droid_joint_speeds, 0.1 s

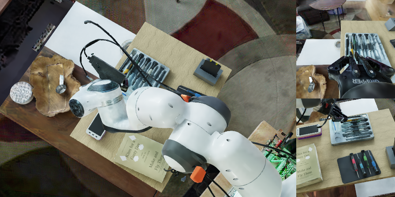R joints 0 62 10 -79 -67 120 -48, 704 -59 270, 10 -69 -71, -99 -15 0, 17. Camera 331 192 1643, 16 -17 -97, -74 -68 0

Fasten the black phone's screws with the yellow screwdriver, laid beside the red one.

[0.01, 0.07, -0.01, 0.07, 0.00, 0.00, 0.00, 0.82]
